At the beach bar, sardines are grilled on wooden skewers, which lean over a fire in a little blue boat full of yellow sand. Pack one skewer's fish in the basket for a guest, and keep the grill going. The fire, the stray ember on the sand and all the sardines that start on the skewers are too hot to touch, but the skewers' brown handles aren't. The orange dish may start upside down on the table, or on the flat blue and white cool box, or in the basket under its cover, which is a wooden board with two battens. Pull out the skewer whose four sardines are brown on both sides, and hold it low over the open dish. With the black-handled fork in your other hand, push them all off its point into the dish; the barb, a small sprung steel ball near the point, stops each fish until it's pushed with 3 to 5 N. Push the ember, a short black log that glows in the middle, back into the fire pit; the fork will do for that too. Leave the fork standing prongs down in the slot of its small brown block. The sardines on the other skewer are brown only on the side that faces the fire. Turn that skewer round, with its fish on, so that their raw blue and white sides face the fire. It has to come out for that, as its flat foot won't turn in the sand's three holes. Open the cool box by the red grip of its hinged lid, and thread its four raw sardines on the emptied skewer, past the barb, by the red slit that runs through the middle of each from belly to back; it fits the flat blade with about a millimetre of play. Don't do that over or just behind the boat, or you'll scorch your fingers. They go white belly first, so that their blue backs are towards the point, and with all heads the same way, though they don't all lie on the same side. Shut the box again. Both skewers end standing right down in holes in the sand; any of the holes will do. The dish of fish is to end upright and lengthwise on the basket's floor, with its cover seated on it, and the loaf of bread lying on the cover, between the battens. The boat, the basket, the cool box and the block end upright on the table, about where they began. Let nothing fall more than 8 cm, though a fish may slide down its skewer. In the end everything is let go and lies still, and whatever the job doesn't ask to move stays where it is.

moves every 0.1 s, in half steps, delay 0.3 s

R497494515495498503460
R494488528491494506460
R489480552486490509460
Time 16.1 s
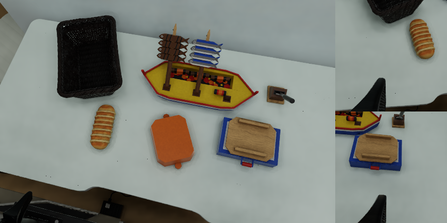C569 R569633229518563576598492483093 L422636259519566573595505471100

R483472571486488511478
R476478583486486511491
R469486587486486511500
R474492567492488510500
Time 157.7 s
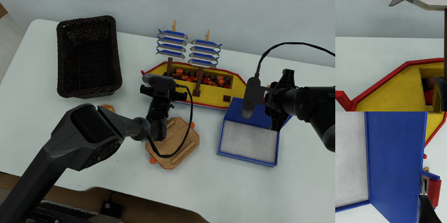C569 R568664317507590543519457588030 L500694353518529594598499481014

L498534480493502506490
L498532482493502506490
L498532482493502506490
L498530482493502506490
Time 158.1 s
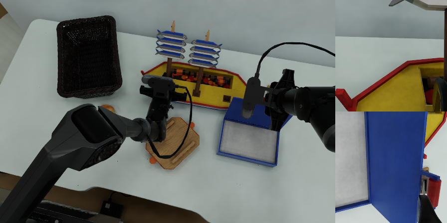C569 R568664317507590543519457588030 L500694353518529594598498482014

L498526484493502506490
L500518490
L501510494
L501508496
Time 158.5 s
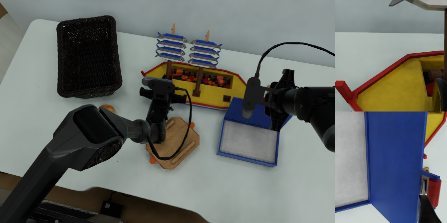C569 R568664317507590543519457588030 L500697351518530594598500481014

L501508496
R499512504 L501506496498500500523
R500524508 L501506496498500500523
R501534512 L495498479498500500517
R501540514 L484482473
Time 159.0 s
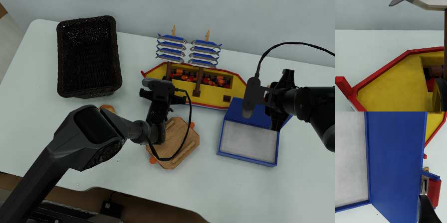C569 R568664317507590543519457588030 L500697351518531593598500481019

R500528510 L478468466505496497500
R501514506 L480450466511494493500
R500504502500500502484 L483446471502498491510
R500500502500500502484 L482448473492504492510
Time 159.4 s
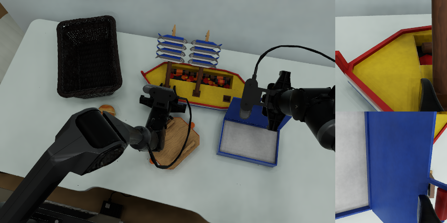C569 R568670319507590542519457588030 L499699342520535591597503478035

R497500486504498501492 L476450465480512492505
R491498471509498502500 L473456453472518492500
R486500448513498503500 L469462444468520493500
R483504434515496503500 L466466440466520493500
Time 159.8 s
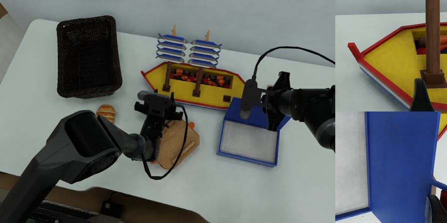C569 R568670319507590543518456588016 L497694335523540589597500475045

R484504448511498504500 L473472463476512493500
R484510448513498501500 L475478461476510495500
R481514443515498501500 L473480453472512496500
R483512453513498501500 L477482462479510497500
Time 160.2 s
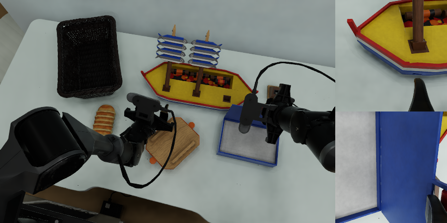C569 R566671309505586551518449584016 L492689321534558574593492463045

R481518453515498501500 L476488458475512499500
R479524452518496500500 L474490448472514502500
R481518463516496500500 L479490462478510501500
R481524463517496502500 L480496457476512503500
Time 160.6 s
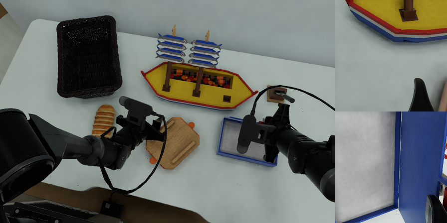C569 R565674301505583556517444581016 L489688313539567563590487459045

R481528461517494504500 L481500451473514506500
R478540458517494504500 L481506445470518513500
R478550456515494501500 L483512442469520517500
R480562457512500497500 L487514452472520523500
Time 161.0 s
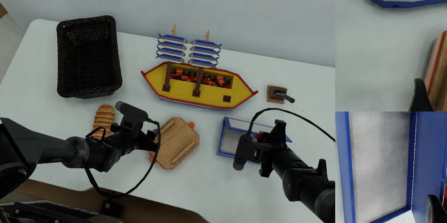C569 R563678294504577564517437576016 L486689302542578547586482453045

R482568459508504492500 L493514461477520524500
R489548472505506493500 L500504484487514515500
R495548479502508491500 L508506488491516516500
R496550482500508492500 L510508490494516518500
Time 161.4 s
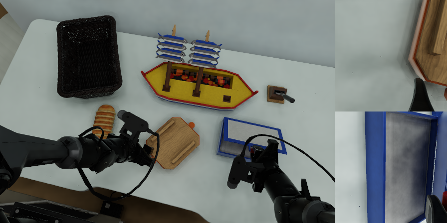C569 R560689286503573568515432572016 L483693290535590526583484446045

R496554480500508492500 L510512490494516518500
R497536488501506494500 L506508499496510511500
R498530492501506496500 L506508501499510513500
R499528494500506498500 L508508500499510513500
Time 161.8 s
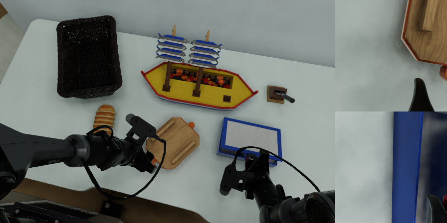C569 R559697284510572569514431571016 L484695286527595517578489438045

R499530496500506498500 L510508500499508513500
R498526498 L508508500499508513500
R498522498500504498500 L507506503500506510500
R496514501 L507506505500508510500
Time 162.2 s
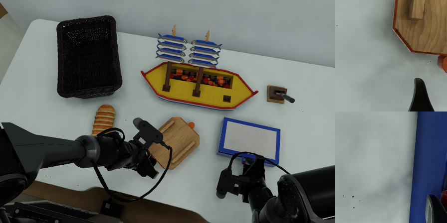C569 R559702282514572568514431571016 L484697283520597512574493433045

R496508501 L509506504500508510500
R496506501 L509506504502508510500
R496504501 L507506505502508510500
R496504499 L506502509503504505500
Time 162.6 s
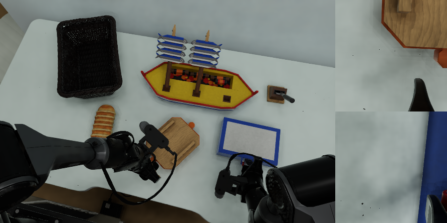C569 R559704282515571568514430570016 L485698281515598510571497429045

R496504499 L507498513
R496504499 L505496515
R498504498 L506496517
R498504498 L506496517
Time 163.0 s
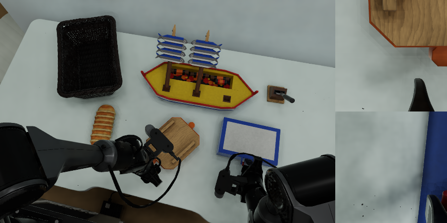C569 R559704282515571568515430570016 L485700279510599510567500426045

L506496517
L505498513
L500500510
L499500506
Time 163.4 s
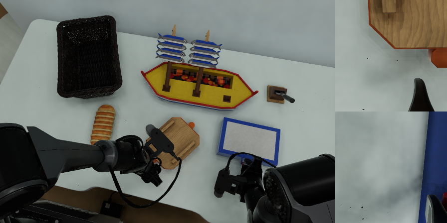C569 R559704282515571568515430570016 L486699280511599510567500426045

L499500504
hold
hold
hold
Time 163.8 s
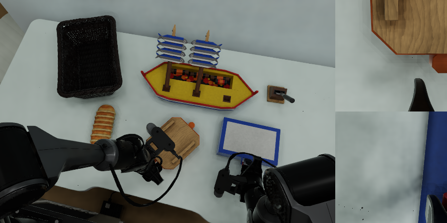C569 R559704282516571568515430570016 L486699281511599511568500426045

hold
R500500498500500500512 L505520505
R500502498500500500512 L509540512
R498486490500500500507 L514552517500498498500
R496470482 L523554521501498494500
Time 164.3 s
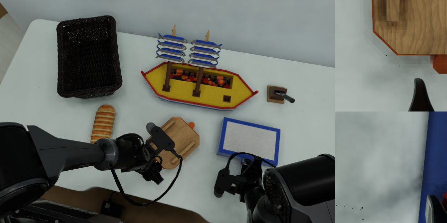C569 R559704282515572568515430570021 L486700281511599511568501427045

R496462472 L522534516503498493500
R497458468 L515516511503500493500
R499468480 L507502505501500496460
R503478493 L504498499500502498460
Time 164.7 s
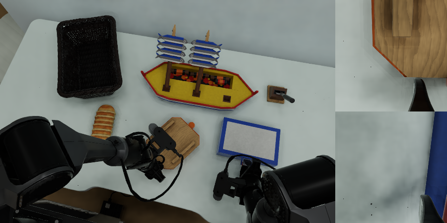C569 R558703279514572567514431571027 L487709284509599510569501428045

R505484503504504501500 L504498499500502498470
R503486503504504501500 L506498499500502498481
R503486503 L506476499500502498481
R503486503 L506454499502502498481
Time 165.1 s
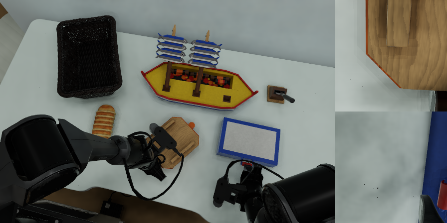C569 R557700276515573567514432572027 L487709284510599510569501427019

R505490503 L504436501502500498490
R502494502 L508422506503498495490
R502496502 L505418521504492489490
R500496502 L497420533506488488490
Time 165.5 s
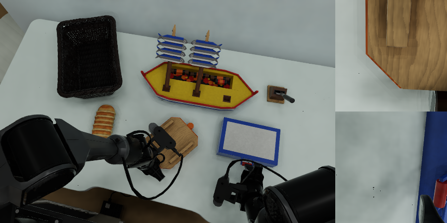C569 R557699276515572567515431571027 L485706284507599509569502427019

L484424547507482486490
L474428555507478486490
L475436551508480488490
L475438551509480488490
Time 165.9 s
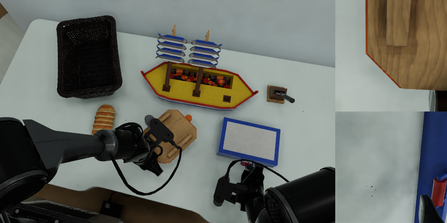C569 R557698277515572568515431570027 L484695287508599511573501431019

L472438556509478488490
L473442553509480488490
L470440558509478488490
L469438562509478488490
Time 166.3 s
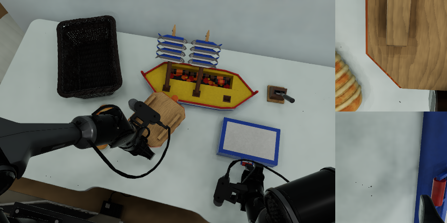C569 R558698277515572568515431570027 L476687296509598515582501443019

L475440561509480488490
L474440567511478487490
L471440570512476489490
L472444568512478489490
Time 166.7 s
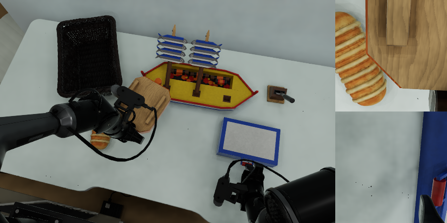C569 R558698277515572568515431570027 L469682303509598517588500453019

L469446571510476491490
L468448575510474491490
L471450572508476492490
L468458575506474492490
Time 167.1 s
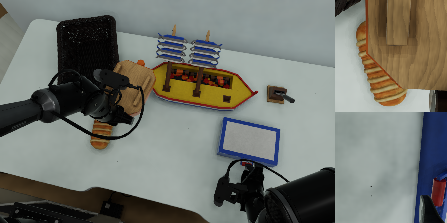C569 R558698277515572568515431570027 L462677312507598519594500465019

L464466576505472493490
L467472571505474495490
L465478573503474495490
L464482578503472495490
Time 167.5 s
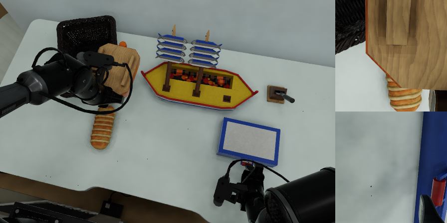C569 R558698277515572568515431570027 L454673323505598520598500480019

L468484575503474495490
L467486573501474496490
L472488568502478498490
L477490561503480497490
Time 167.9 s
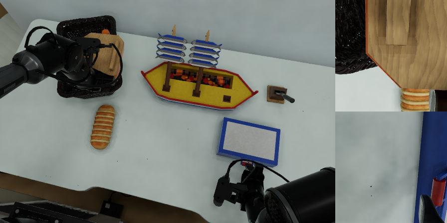C569 R558698277515572568515431570027 L446673333501598518600500495019

L481488553503482497490
L491484541505488497490
L492482537507490496490
L495482534507492496490
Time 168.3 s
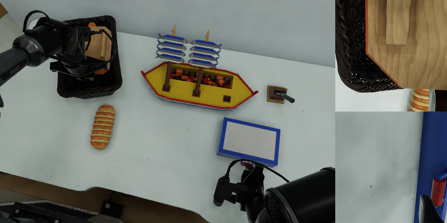C569 R558698277515572568515431570027 L441676341497599513600502507019

L495482534507492496490
L495480532507494496490
L497480531507494496490
L499480531507494496490
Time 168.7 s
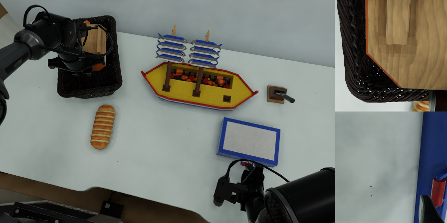C569 R558698277515572568515431570027 L439677344496599512599502512019

L499480531507494496490
L500478527509494496490
L503476522509496496490
L506474519509498496490
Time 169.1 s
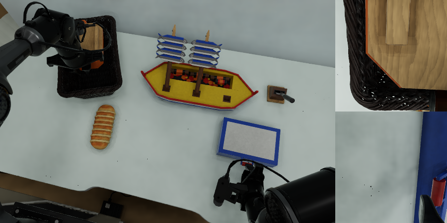C569 R558698277515572568515431570027 L437678346495599510599503515019

L508474519509498496490
L508474519511498495490
L508474519511500495490
L508476517509500496490
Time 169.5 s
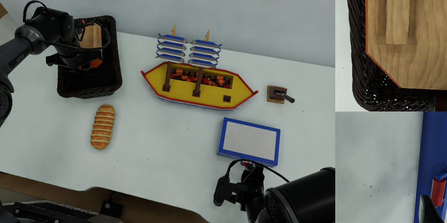C569 R558698277515572568515431570027 L436679347495599510599503516019

L506478517509500496490
L505484513508500498490
L502490508
L501498504
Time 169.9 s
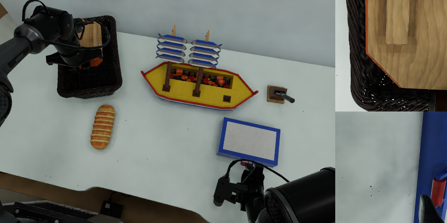C569 R558698277515572568515431570027 L437676348497599512599501517019

hold
hold
L500530500
L502560502502498500490
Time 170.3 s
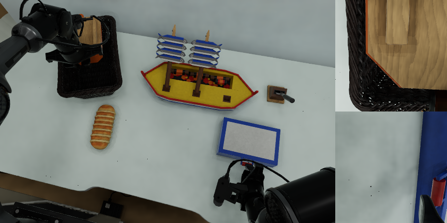C569 R558698277515572568515431570027 L437676349497599514599501517019

L502586500
L500604492500498500490
L497584488
L498580492
L497580497500500502490
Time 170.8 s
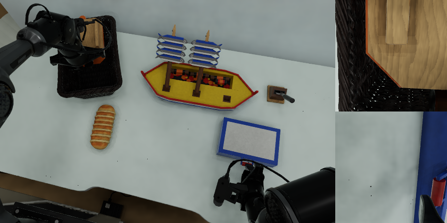C569 R558698277515572568515431570027 L438687350498599517598498519019

L497576497
L496572493
L494564493498500502490
L495560495
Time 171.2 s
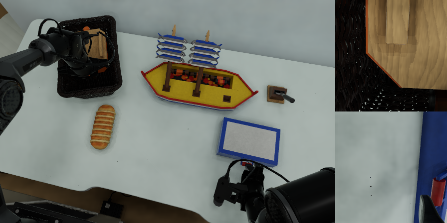C569 R558698277515572568515431570027 L438696350499598518598498519019

L495544495
L496528491
L495518489497502503521
L495512487495502503521
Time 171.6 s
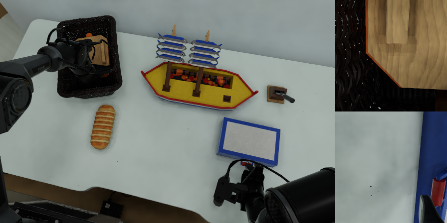C569 R558698277515572568515430570027 L438704351499598519598498520019

L495486479494502501516
L497462468492500502500
L499446457490500502500
L499444449488500503500
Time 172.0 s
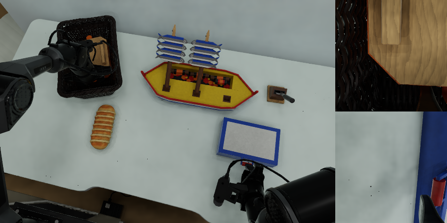C569 R558698277515572568515430570027 L438701352499598522598497520039

L498452435489502505540
L499460422489504505540
L497454406493506504536
L495444397497506505517
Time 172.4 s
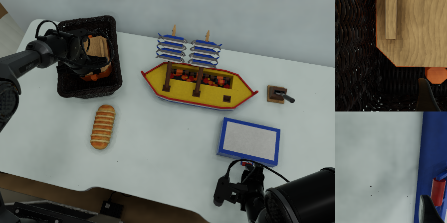C569 R558698277515572568515430570027 L438688351499597526598495520054

L490440385503508503506
L490442383505508505500
L487462388505510505500
L486478394503508503500
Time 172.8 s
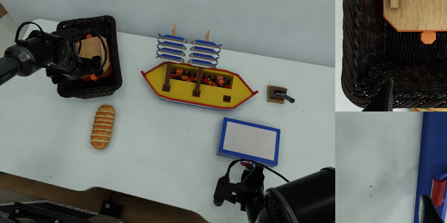C569 R558698277515572568515430570027 L438673339500595530598494517089

L488490400501508504500
L488502400501508504500
L487510398501510504500
L486516403501510504500
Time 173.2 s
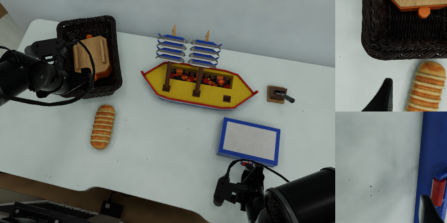C569 R558698277515572568515430570027 L436662324502592539599492513089

L491538406497514507500
L497558406495516507500
L500562420494516508500
L510574453486516509500
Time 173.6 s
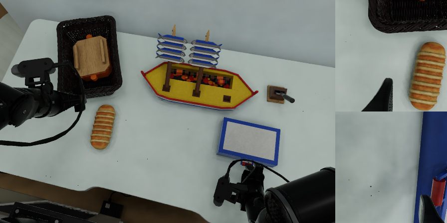C569 R558698277515572568515430570027 L435661309505589546599491507089

L521586483482516510500
L523586495480514511500
L525592502478512511500
L525592509476510512500
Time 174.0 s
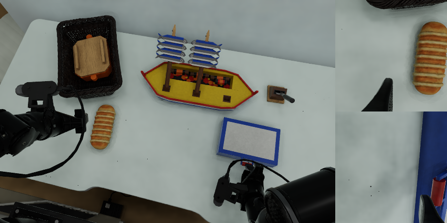C569 R558698277515572568515430570027 L438669305507590543600493499089

L522588505478510511500
L518590500477510509500
L515588495477508509500
L511584493478508511500
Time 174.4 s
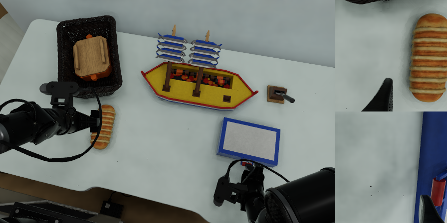C569 R558698277515572568515430570027 L443679309506593537600496495089

L508574488480506511500
L500556482484506510500
L497552478485504507500
L497550476485504507500
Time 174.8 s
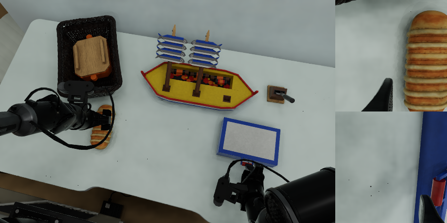C569 R558698277515572568515430570027 L446689312505595531600497492089

L497550476485504507500
L494548475486504509500
L494546475486504509500
L494544475486504509500
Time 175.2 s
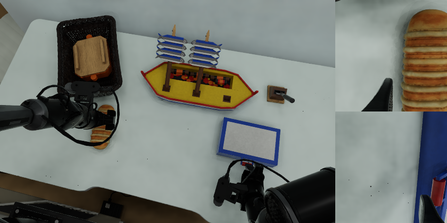C569 R558698277515572568515430570027 L448693313505596529600497491089

L494544473485504507500
L494542473485504507500
L491536471487504507500
L489530472487504507500
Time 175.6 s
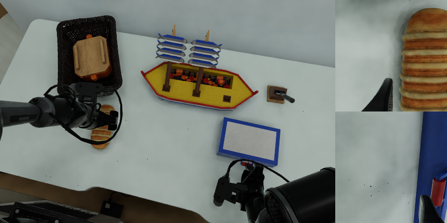C569 R558698277515572568515430570027 L448696314505596527599498490089

L489528470487502507500
L489528470488502509500
L487528468488502509500
L487528468488502509500
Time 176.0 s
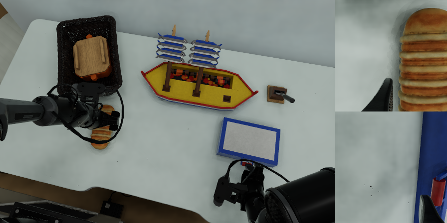C569 R558698277515572568515430570027 L449697314505596527599498489089

L486522473489502507500
L486516476491500506500
L490510484495500505500
L493506489
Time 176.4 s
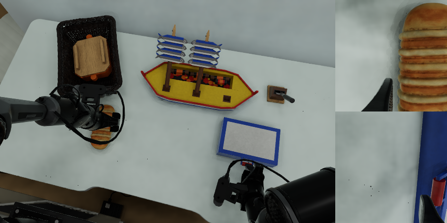C569 R558698277515572568515430570027 L449699312504597525599498489089

L499502496
L500500498
hold
hold
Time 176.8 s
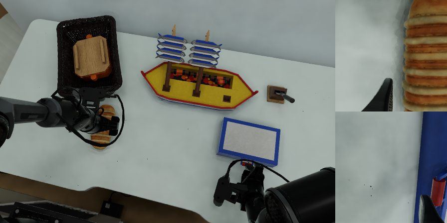C569 R558698277515572568515430570027 L448700310502597522599500488089

L494494526500494500460
L487490552500488502460
L479466579504480499469
L471442591507472496488
